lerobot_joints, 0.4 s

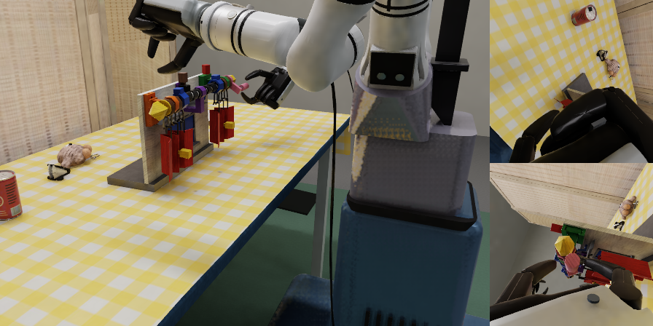R joints 79 -64 -46 -101 -82 52 177, 402 -196 174, 66 73 19, 26 1 -97, 35, tips -7 71 134, -6 128 141, -14 89 85, -32 88 81, -51 93 79. L joints 1 -53 -18 -121 101 75 44, 346 302 301, 57 -16 -81, 71 -41 58, 26, tips 13 71 133, 16 121 140, 20 86 84, 37 87 77, 55 94 72. Camera -49 878 391, 36 -86 -35, -92 -39 0
{"right_j1.pos": 79.2, "right_j2.pos": -64.1, "right_j3.pos": -45.6, "right_j4.pos": -100.7, "right_j5.pos": -82.0, "right_j6.pos": 52.1, "right_j7.pos": 177.0, "right_grip.pos": 34, "right_thumb_x.pos": -7.2, "right_thumb_y.pos": 71.3, "right_thumb_z.pos": 133.8, "right_index_x.pos": -5.7, "right_index_y.pos": 128.3, "right_index_z.pos": 140.6, "right_middle_x.pos": -13.9, "right_middle_y.pos": 88.6, "right_middle_z.pos": 85.5, "right_ring_x.pos": -31.9, "right_ring_y.pos": 88.0, "right_ring_z.pos": 81.1, "right_little_x.pos": -51.1, "right_little_y.pos": 93.5, "right_little_z.pos": 78.8, "left_j1.pos": 0.7, "left_j2.pos": -53.0, "left_j3.pos": -18.3, "left_j4.pos": -121.3, "left_j5.pos": 100.7, "left_j6.pos": 74.5, "left_j7.pos": 44.5, "left_grip.pos": 25, "left_thumb_x.pos": 13.5, "left_thumb_y.pos": 71.0, "left_thumb_z.pos": 133.4, "left_index_x.pos": 15.5, "left_index_y.pos": 120.6, "left_index_z.pos": 139.8, "left_middle_x.pos": 20.2, "left_middle_y.pos": 86.1, "left_middle_z.pos": 83.8, "left_ring_x.pos": 37.4, "left_ring_y.pos": 87.4, "left_ring_z.pos": 77.3, "left_little_x.pos": 55.5, "left_little_y.pos": 94.1, "left_little_z.pos": 72.5}

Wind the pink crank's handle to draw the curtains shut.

{"right_j1.pos": 80.3, "right_j2.pos": -64.6, "right_j3.pos": -45.1, "right_j4.pos": -100.3, "right_j5.pos": -81.5, "right_j6.pos": 51.3, "right_j7.pos": 177.6, "right_grip.pos": 0, "right_thumb_x.pos": -7.4, "right_thumb_y.pos": 80.5, "right_thumb_z.pos": 131.3, "right_index_x.pos": -5.2, "right_index_y.pos": 119.6, "right_index_z.pos": 137.6, "right_middle_x.pos": -13.9, "right_middle_y.pos": 88.6, "right_middle_z.pos": 85.4, "right_ring_x.pos": -31.9, "right_ring_y.pos": 88.0, "right_ring_z.pos": 81.1, "right_little_x.pos": -51.1, "right_little_y.pos": 93.5, "right_little_z.pos": 78.7, "left_j1.pos": 0.7, "left_j2.pos": -53.0, "left_j3.pos": -18.3, "left_j4.pos": -121.3, "left_j5.pos": 100.7, "left_j6.pos": 74.5, "left_j7.pos": 44.5, "left_grip.pos": 30, "left_thumb_x.pos": 13.5, "left_thumb_y.pos": 71.0, "left_thumb_z.pos": 133.4, "left_index_x.pos": 15.5, "left_index_y.pos": 119.8, "left_index_z.pos": 139.5, "left_middle_x.pos": 20.2, "left_middle_y.pos": 86.1, "left_middle_z.pos": 83.8, "left_ring_x.pos": 37.4, "left_ring_y.pos": 87.4, "left_ring_z.pos": 77.2, "left_little_x.pos": 55.5, "left_little_y.pos": 94.1, "left_little_z.pos": 72.5}
